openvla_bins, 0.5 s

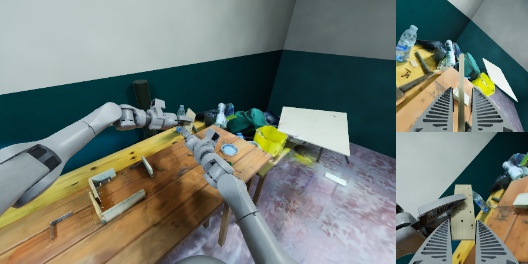R -53 2 803, -36 -38 85, 66 54 53, 56. L -54 -52 848, 65 1 76, 73 -29 -62, 41. Base. Camera 597, 1 -83 -55

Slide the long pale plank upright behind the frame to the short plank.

128 128 128 128 128 128 32 126 126 129 129 127 128 27 128 128 128
